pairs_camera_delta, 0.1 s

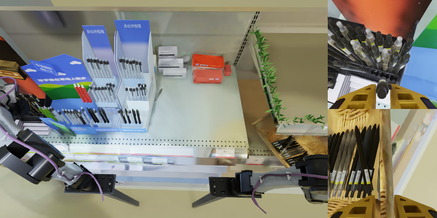R 644 307 915, 45 -11 89, 46 88 -12, 15. L -584 -10 833, -17 -16 97, 97 -21 14, 10. Camera 1033, -2 -48 -88

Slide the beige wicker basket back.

R: position x=+3 y=+2 z=-1 rotation rx=-0.8 ry=+0.6 rz=+0.6 grip=-1 | L: position x=-4 y=-9 z=-7 rotation rx=+1.1 ry=-1.1 rz=+1.2 grip=-10
